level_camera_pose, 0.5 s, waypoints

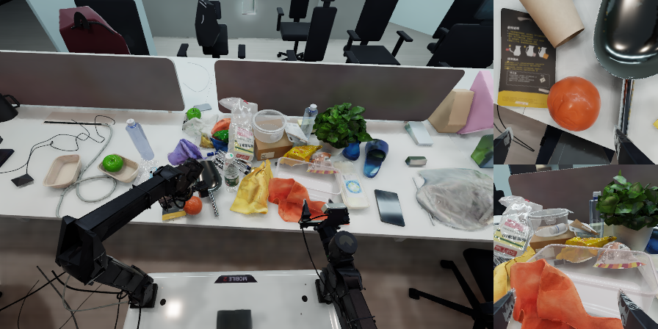R 259 675 379, -9 2 100, 99 10 9, 88. L -211 718 419, -12 93 34, 93 -1 36, 87. Camera 840, 1 78 63, 100 -2 0
R565669345491502600599510509088 L447679355488593534593499536087

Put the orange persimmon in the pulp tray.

L450681352487594531593501536088
